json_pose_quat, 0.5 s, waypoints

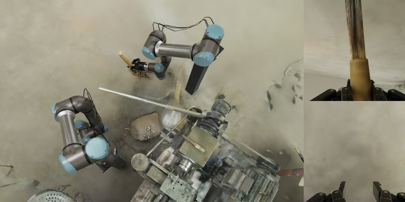R -344 -442 147, 12 20 -97, -65 76 7, 52. L -493 155 367, -82 -39 -41, 47 -88 -10, 32. Camera 335 -424 2389, -21 22 -95, 72 69 0
{"right": {"position": [-0.344, -0.442, 0.147], "rotation": [0.091, -0.339, 0.934, 0.072], "gripper": 0.052}, "left": {"position": [-0.493, 0.155, 0.367], "rotation": [0.089, 0.809, 0.230, -0.534], "gripper": 0.032}}

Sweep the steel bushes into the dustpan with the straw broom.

{"right": {"gripper": 0.053}, "left": {"position": [-0.491, 0.161, 0.383], "rotation": [0.070, 0.813, 0.241, -0.525], "gripper": 0.000}}
